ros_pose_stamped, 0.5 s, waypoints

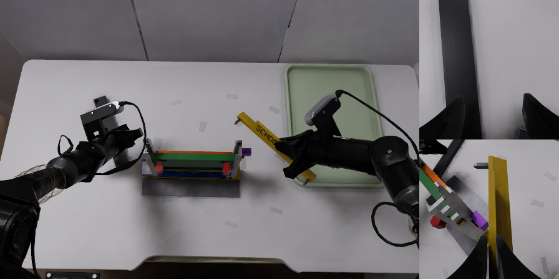R 309 -153 222, 37 67 -64, 73 -64 -25, 6. L 378 234 69, 57 -5 -82, 29 -92 25, 49. Camera 32 2 929, 37 0 -93, 2 -100 1
right_pose: {position: {x: 0.3087, y: -0.1531, z: 0.2220}, orientation: {x: -0.846, y: -0.325, z: -0.325, w: 0.271}}
right_gripper: {position: 0.0059}
left_pose: {position: {x: 0.3779, y: 0.2342, z: 0.0690}, orientation: {x: 0.937, y: 0.178, z: 0.289, w: 0.080}}
left_gripper: {position: 0.0487}

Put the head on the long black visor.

right_pose: {position: {x: 0.3088, y: -0.1531, z: 0.2223}, orientation: {x: -0.846, y: -0.325, z: -0.325, w: 0.272}}
right_gripper: {position: 0.0000}
left_pose: {position: {x: 0.3752, y: 0.2529, z: 0.0638}, orientation: {x: 0.905, y: 0.191, z: 0.373, w: -0.068}}
left_gripper: {position: 0.0490}
